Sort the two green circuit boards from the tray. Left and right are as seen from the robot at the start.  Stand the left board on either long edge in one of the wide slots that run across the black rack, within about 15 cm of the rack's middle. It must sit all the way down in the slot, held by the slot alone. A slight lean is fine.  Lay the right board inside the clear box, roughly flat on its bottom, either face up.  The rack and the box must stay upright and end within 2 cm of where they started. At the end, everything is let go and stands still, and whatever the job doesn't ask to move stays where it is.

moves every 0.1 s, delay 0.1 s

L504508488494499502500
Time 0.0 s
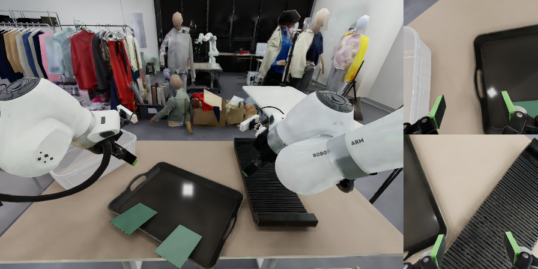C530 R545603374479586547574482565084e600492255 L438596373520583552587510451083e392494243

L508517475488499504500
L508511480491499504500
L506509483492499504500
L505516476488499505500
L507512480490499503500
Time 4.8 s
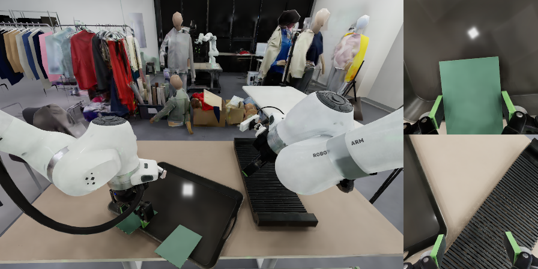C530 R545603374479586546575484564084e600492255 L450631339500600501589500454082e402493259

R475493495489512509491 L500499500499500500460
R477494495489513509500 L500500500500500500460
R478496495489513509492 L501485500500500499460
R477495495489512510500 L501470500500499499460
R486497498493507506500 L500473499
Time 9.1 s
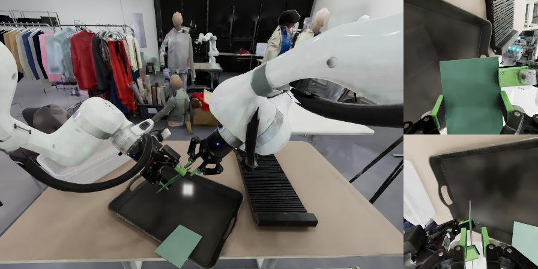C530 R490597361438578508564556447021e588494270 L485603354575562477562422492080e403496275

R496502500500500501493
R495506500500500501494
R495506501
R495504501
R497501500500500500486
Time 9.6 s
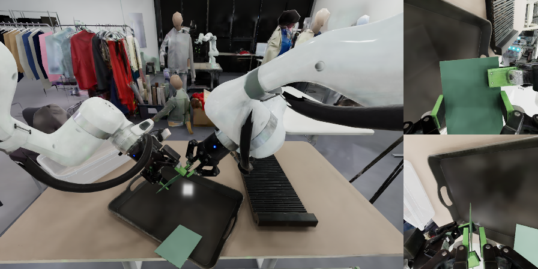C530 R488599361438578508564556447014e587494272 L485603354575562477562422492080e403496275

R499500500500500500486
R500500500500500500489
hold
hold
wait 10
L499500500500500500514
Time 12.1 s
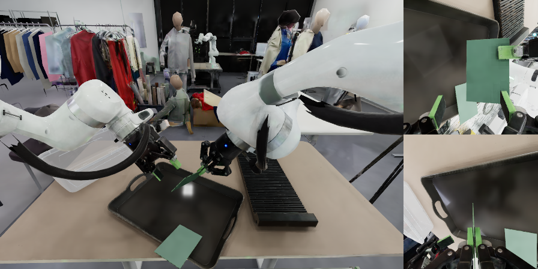C530 R501601363445583512560549437002e591493269 L479599357565573479571432484084e402495271

R534497507495510494498 L495499498505503511500
R535497506494510493498 L498502494505504511500
R535497507494511492498 L500505491505504511500
R530497507495510493498 L501506489504503510500
R529497507496510494498 L503508484504502510500
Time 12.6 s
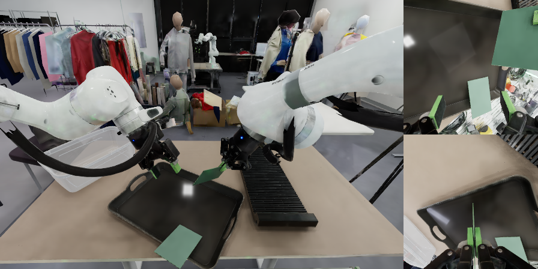C530 R519600368459590513552535422002e595492264 L478599355548586482582449473084e402494267

R532497507495511493498 L504512479505503510500
R532497507495510493498 L506512479505503509500
R530496507495510493498 L506512478504502508500
R530497508495511493498 L505513477504502509500
R530497508496510493498 L507513477504502508500
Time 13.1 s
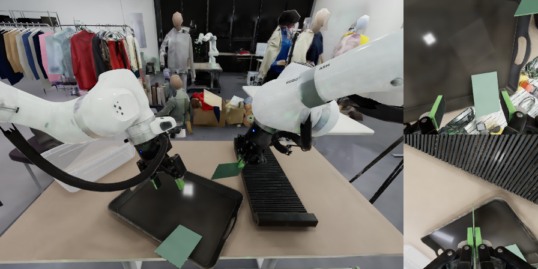C530 R535599372472595512539522411002e596492263 L480605345533594487587465466084e402494261

R530498507496510494498 L507513477504502508500
R532500507495510493498 L504514478504502508500
R533501508495510493498 L506513477504502508500
R531503509495510494498 L507512478504502508500
R531507508496509494498 L505512480504503508500
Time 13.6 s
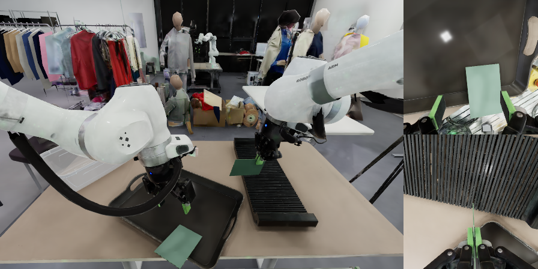C530 R552599376485599508523511403002e597492264 L484611333518598492589480460084e403493258

R533508508496509494498 L506512480504503508500
R521503506497506496498 L505509486503501505500
R516503505497505496498 L503507490502501504500
R515504504498505496498 L502507491502501504500
R518505505498505497498 L503508488502501504500
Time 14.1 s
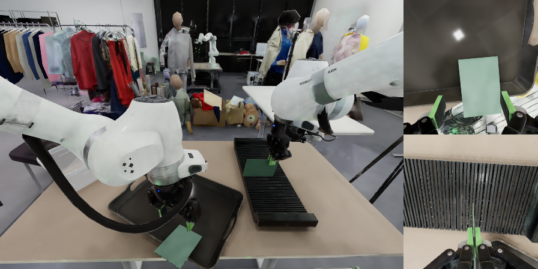C530 R565602379494600503511504401002e597493269 L486615325508600497589492456084e404493256

R513503504498504498498 L504506491502501503500
R510502503499503498498 L502505494
R508502503499502498498 L502504495501500502500
R507502503499502499498 L501504495501501502500
R507501503499502499498 L501504495
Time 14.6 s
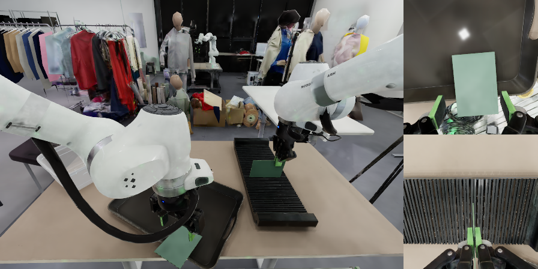C530 R571604380498600501505501400002e597493271 L487617321503600500589497455084e405494256

R506501502499502498498 L502504494500500502500
R507501502 L502504495
R505501502499502499498 L502503496500501502500
R503500502
hold
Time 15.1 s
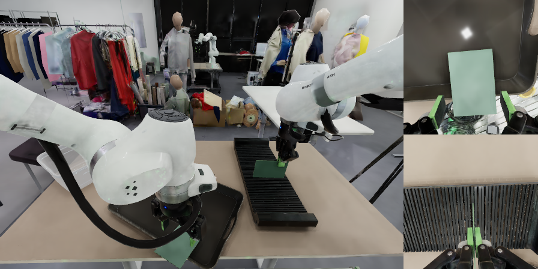C530 R574605381500600500502500400002e597493273 L488619319501600500589499454084e406494256

hold
hold
hold
hold
hold
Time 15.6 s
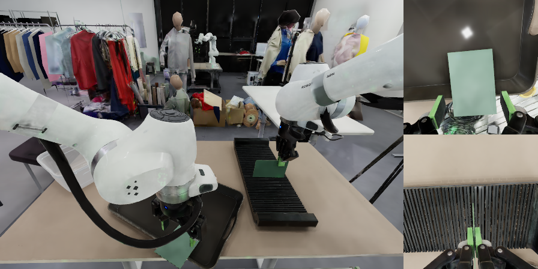C530 R574605381500600499502499400002e597493273 L488619319500600500589500454084e406494257

hold
R500503501500499501498 L500505500
R501505501 L500510499
R501507502500499502498 L500515500
R501507502501499503498 L500516500
R500506502501500503498 L500515501
R501506501 L500512500
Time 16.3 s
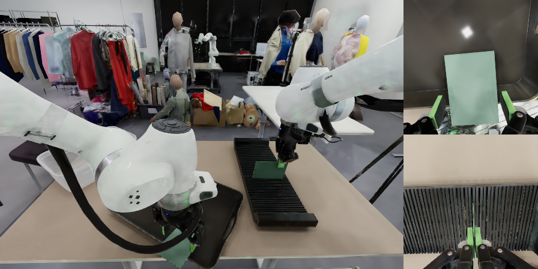C530 R574608382498600499503499400002e597494274 L488625319500600500589500454084e408494260

R500504501500499501498 L500510500
R500503501 L500505500
L500505501
L499506501
L499508501
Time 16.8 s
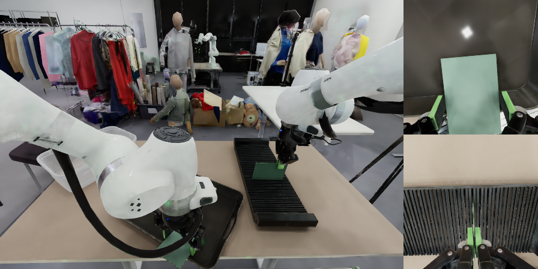C530 R574609382497600499504499400002e597494275 L488628319500600500589500454084e410495263

L500508500
L500505500
L500503500
hold
hold
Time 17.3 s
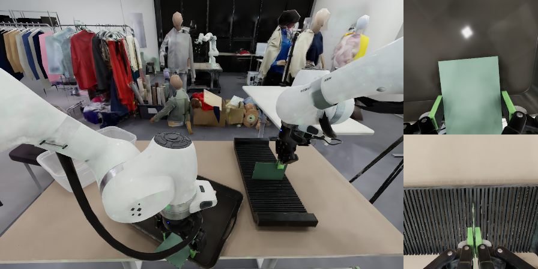C530 R574609382497600500504500400002e597494275 L488631319500600500589500454084e411495264

hold
R500501500 L499500501501500500460
R500502500 L499500500501500500460
R500504500 L500499500500500500460
R500505500 L500500500500500500460
R500506500 L499490500500500500460
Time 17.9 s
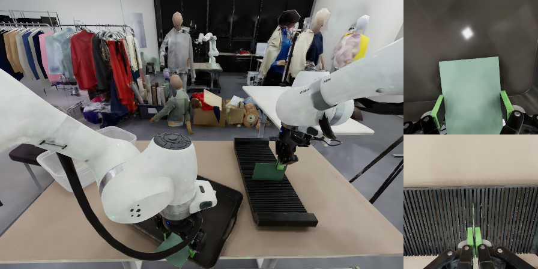C530 R574610382497600500504500400002e597494276 L488631319500600501589500454080e410495264

R500506500 L499480499500500500460
R499506500500501498498 L497471499
R498506500500501497498 L495473499
R498504500500500496498 L496482499
R499504500 L495486500
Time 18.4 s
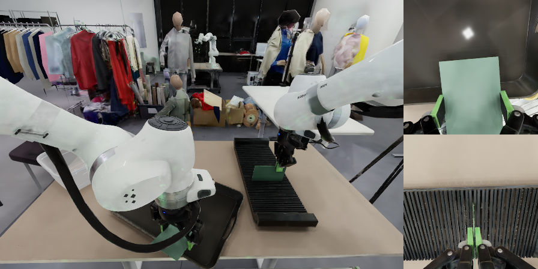C530 R574612382499600500503500400002e596494277 L487621319500600501589501454080e406494257

R500504500 L496487499
R500504500 L495487499
R500504500 L496490499
R500504500 L497493499
R500504500 L497493499
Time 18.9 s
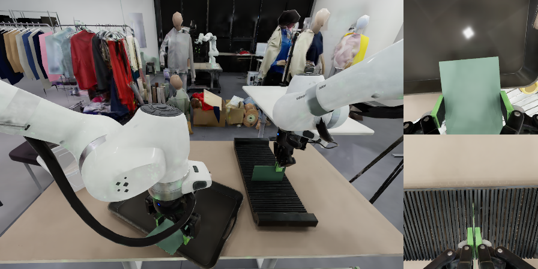C530 R574612383500600500504500400002e596494277 L484616319500600501589501454080e403493253

R500504499 L497492499
R500504499 L497491499
R500504499 L498493499
R500504499 L500496499
R500504499
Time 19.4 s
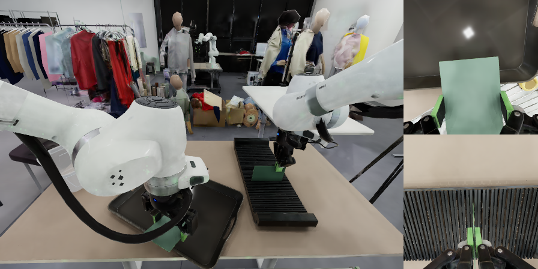C530 R574613383500600500504500400002e596494277 L483613319500600501589501454080e401493250

R500504499
R500504499
R500504499
R500504499
R500504499
R500504499
R500504499
R500503499
R500504499
R500504499
R500504499
R500503499500500500538 L488498510
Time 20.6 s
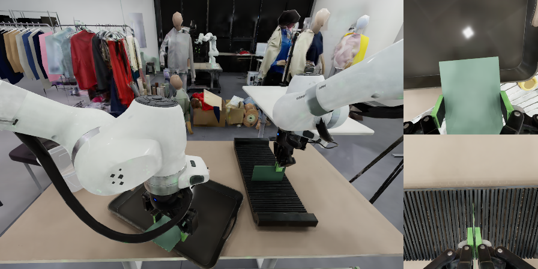C530 R574613383500600500504500400002e596494277 L483612319500600501589500454080e401493250

R500503499500500500538 L477495519501501499490
R500502500500500500535 L469493525
R500498501500500500526 L480496514
R500497500500500500517 L483497513
R500497499500500500507 L478496519502501500490
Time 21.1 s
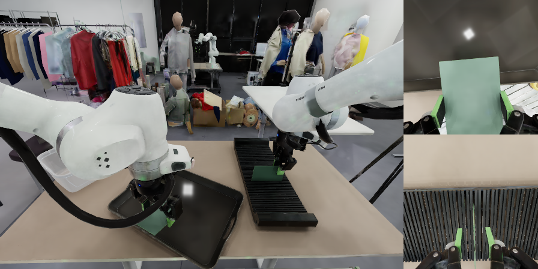C530 R574613383500600500504500400037e596494277 L473610327501600501588499453080e398493248

R500497500 L469493526
R500498499 L479495515
R500496499 L482497513501501500490
R500492499 L478496518
R500489499 L469494525502501499490
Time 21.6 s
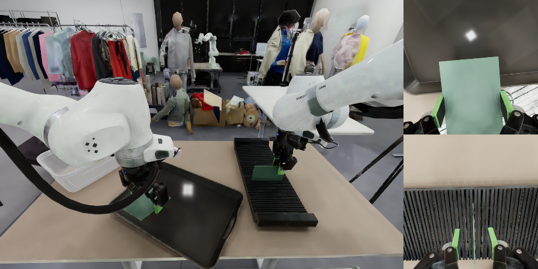C530 R574612383500600500504500400040e596494277 L462608336502600503588500452080e396493248

R500492499 L480495516
R500493500 L483496514
R500491500 L478496518502501500490
R500487500 L470494525
R501491499 L480496516
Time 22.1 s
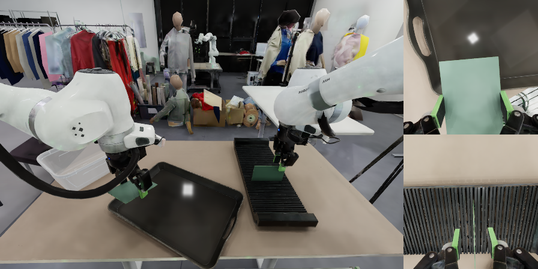C530 R574608383500600500504500400040e596494275 L450606347503600505587499451080e394493248

R501490499 L483496514501501500490
R501486499 L478495519
R500480499 L470494526502501500490
R500487499 L481496516
R500488500 L484497514
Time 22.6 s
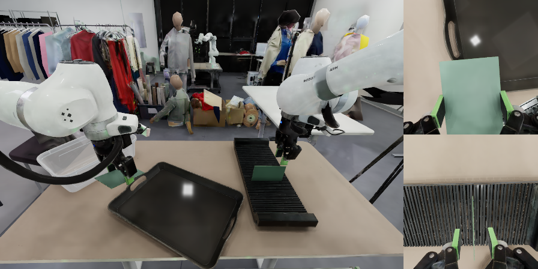C530 R574601382500600500504500400040e597493271 L438603356504600506586499450080e394493250

R500484500 L478496519501501500490
R500476500 L469494526
R501484498 L481496516
R501495499 L484496514501501500490
L479497518
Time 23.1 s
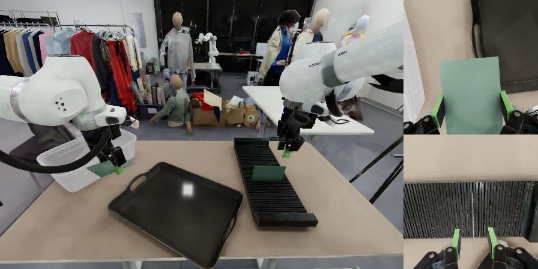C530 R574593382500600500504500400040e597493269 L428601365505600507586499449080e393493253

L469496525502500499490
L481498517
L485498516
L479498519501501500490
L470498525
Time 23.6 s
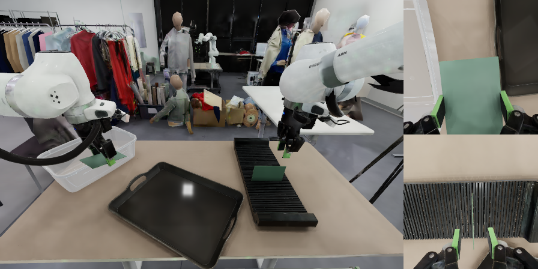C530 R574593382500600500504500400040e597493269 L417599374506599509585500448080e393493257

L482499516
L485499515
L479499519501501499490
L470499524
L482500516
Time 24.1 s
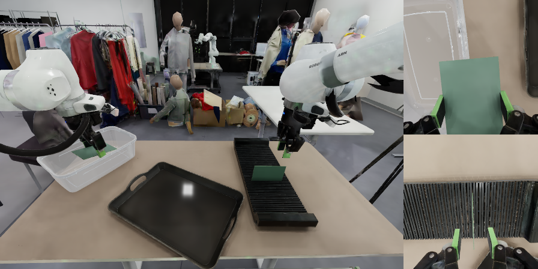C530 R574593382500600500504500400040e597493269 L404599384507599510585500447080e393494265

L486500516
L479501519
L470502525501501500490
L484501514
L489507512
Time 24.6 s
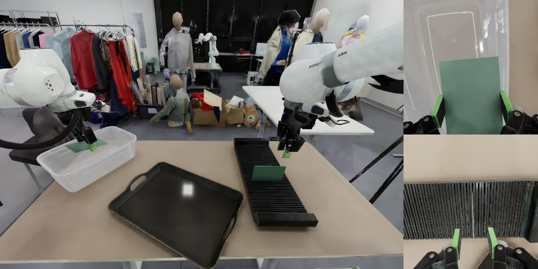C530 R574593382500600500504500400040e597493269 L392600394507599511585500447080e394496274

L483513515
L481514516
L490520511
L496525506
L494524505
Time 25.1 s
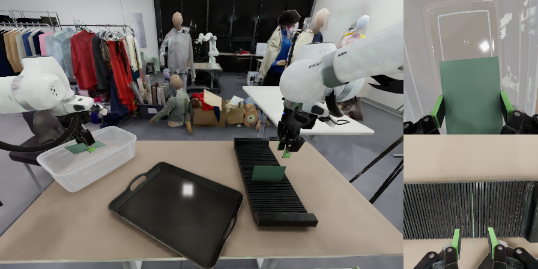C530 R574593382500600500504500400040e597493269 L386607399507599511584500446080e394499282

L495527505
L500525503
L499527502
L499524502
L500517501
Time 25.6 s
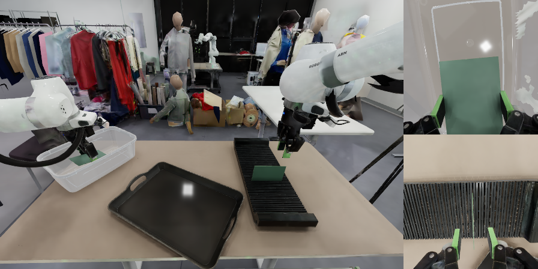C530 R574593382500600500504500400040e597493269 L384622401507599511584500446080e396502290

L500515500
L500513501
L500509501
L500507500
L500508500
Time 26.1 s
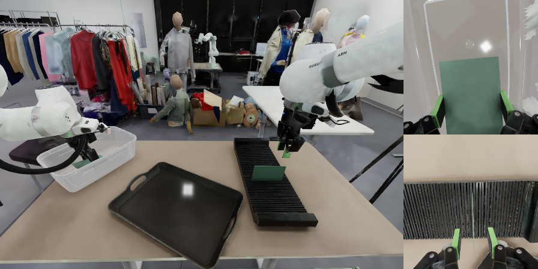C530 R574593382500600500504500400040e597493269 L384628401507599511584500446080e396504293

L500508500
L500507501
L500507500
L501505500
L501502500
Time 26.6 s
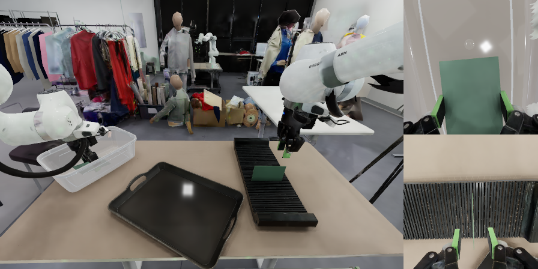C530 R574593382500600500504500400040e597493269 L384632401507599511584500446080e396505295

hold
hold
hold
hold
L500500500500500499514
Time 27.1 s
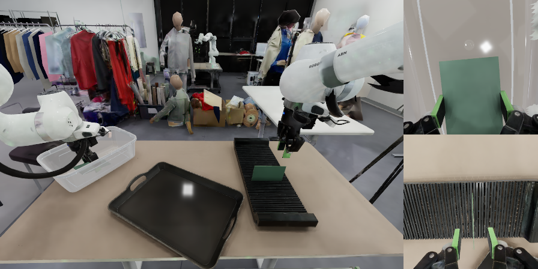C530 R574593382500600500504500400040e597493269 L384632401507599511584500446080e396505295

hold
hold
hold
L500490500
L499480500
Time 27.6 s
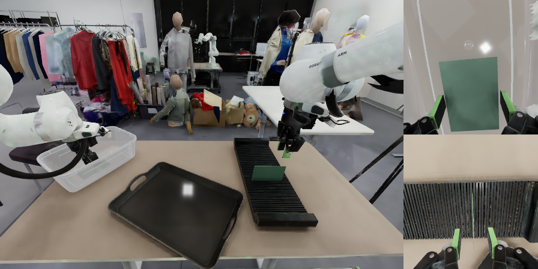C530 R574593382500600500504500400040e597493269 L384632401508599512584500446084e396505294

L499465499
L499459499
L499454499
L499452499
L499451499
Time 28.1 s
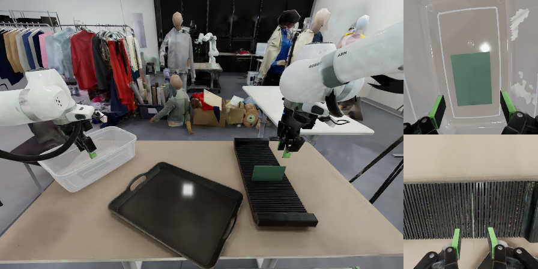C530 R574593382500600500504500400040e597493269 L384612401508599512584499446084e394500286

L499451499
L499473500
L499494500
L500507501
L500503502
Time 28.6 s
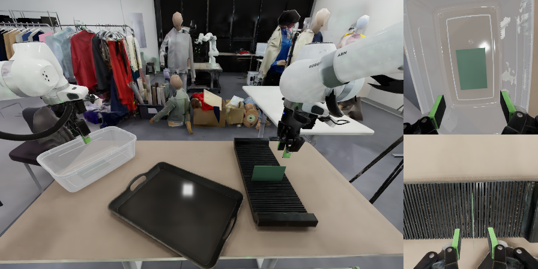C530 R574593382500600500504500400040e597493269 L384597401508599511584499446084e393498280

hold
hold
hold
hold
hold
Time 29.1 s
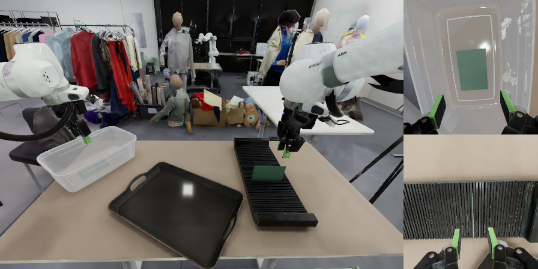C530 R574593382500600500504500400040e597493269 L384597401508599511584499446084e394498280

hold
hold
hold
hold
hold
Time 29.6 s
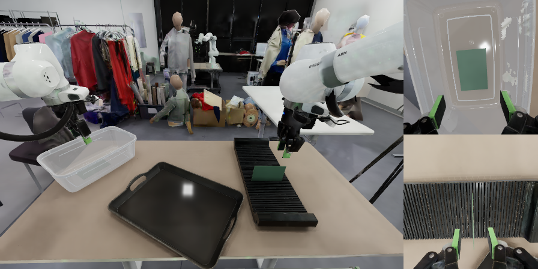C530 R574593382500600500504500400040e597493269 L384597401508599511584499446084e394498280

hold
hold
hold
hold
hold
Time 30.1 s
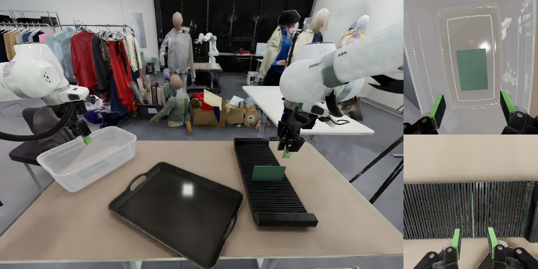C530 R574593382500600500504500400040e597493269 L384597401508599511584499446084e394498280

done
